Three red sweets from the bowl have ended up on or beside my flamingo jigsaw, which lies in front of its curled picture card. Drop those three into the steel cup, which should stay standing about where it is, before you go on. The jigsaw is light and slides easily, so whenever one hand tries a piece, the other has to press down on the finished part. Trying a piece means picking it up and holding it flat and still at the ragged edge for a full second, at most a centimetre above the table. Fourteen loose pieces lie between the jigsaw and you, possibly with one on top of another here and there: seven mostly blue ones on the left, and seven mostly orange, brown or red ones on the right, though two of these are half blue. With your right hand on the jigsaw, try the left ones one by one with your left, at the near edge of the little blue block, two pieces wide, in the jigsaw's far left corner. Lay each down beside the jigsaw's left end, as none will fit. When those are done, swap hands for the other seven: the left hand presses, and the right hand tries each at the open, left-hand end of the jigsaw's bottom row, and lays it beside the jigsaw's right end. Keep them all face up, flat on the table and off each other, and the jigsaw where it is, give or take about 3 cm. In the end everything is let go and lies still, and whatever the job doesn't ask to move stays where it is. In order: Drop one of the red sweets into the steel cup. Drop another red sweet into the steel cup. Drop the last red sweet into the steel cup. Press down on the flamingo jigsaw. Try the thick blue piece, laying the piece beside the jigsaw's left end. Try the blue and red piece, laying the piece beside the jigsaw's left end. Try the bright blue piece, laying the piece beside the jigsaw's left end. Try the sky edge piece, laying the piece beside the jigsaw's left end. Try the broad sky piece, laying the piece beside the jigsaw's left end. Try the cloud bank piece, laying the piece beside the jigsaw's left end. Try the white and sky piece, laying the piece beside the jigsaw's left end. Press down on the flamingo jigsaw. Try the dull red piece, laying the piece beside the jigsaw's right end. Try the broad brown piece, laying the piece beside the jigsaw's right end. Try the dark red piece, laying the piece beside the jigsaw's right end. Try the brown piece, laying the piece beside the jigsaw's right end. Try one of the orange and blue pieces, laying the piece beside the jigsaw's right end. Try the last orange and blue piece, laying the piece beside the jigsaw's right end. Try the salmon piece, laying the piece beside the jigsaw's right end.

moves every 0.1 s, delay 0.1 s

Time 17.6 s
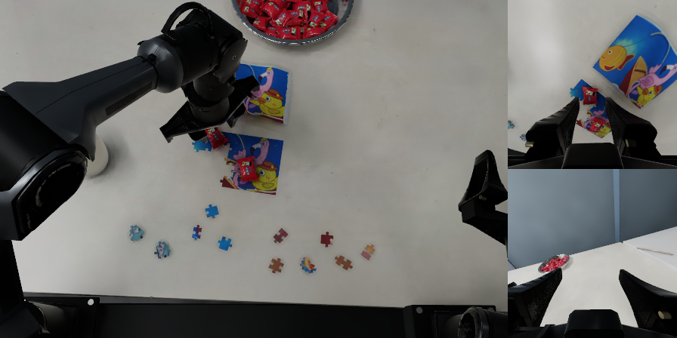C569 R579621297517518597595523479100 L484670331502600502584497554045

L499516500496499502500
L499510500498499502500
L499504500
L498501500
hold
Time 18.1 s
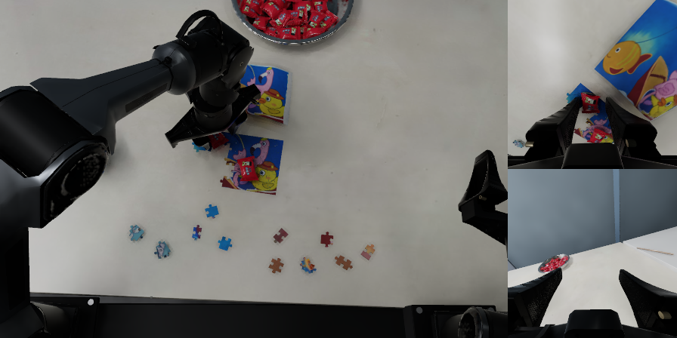C569 R579621297517518597595523479100 L484675331500600499583501555045

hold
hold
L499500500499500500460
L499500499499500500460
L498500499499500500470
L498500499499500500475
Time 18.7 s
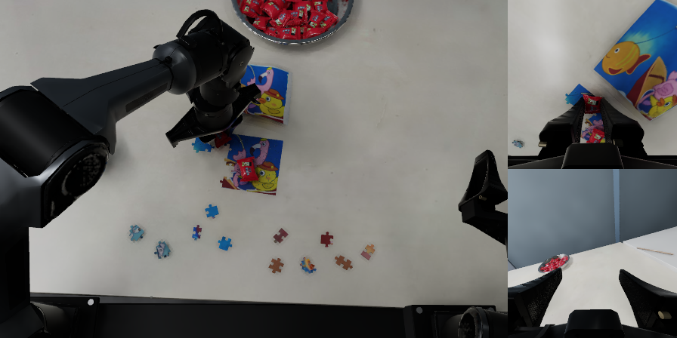C569 R579621297517518597595523479100 L484675331500600499583501555025

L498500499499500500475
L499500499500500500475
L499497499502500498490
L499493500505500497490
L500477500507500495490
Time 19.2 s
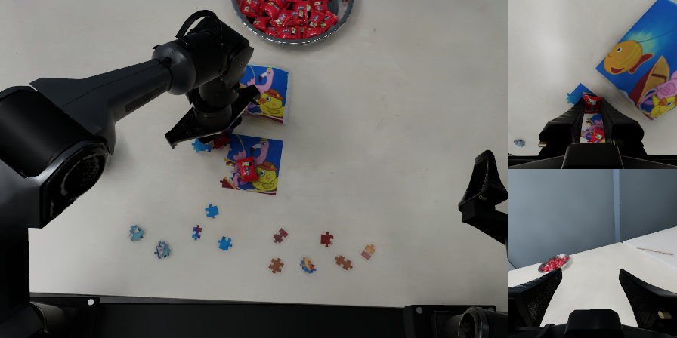C569 R579621297517518597595523479100 L484675330500600498583501555025

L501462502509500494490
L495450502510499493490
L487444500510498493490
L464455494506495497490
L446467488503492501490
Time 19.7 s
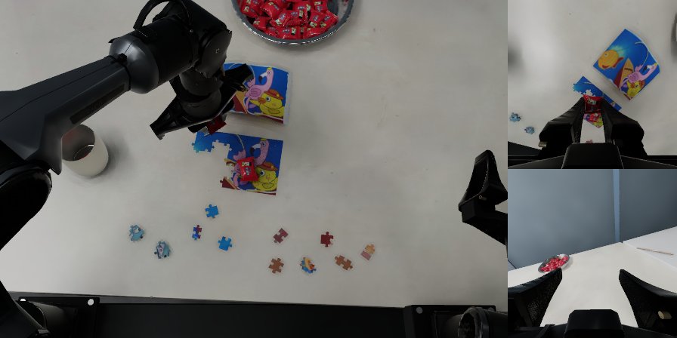C569 R579621297517518597595523479100 L480655331509599511581486556025

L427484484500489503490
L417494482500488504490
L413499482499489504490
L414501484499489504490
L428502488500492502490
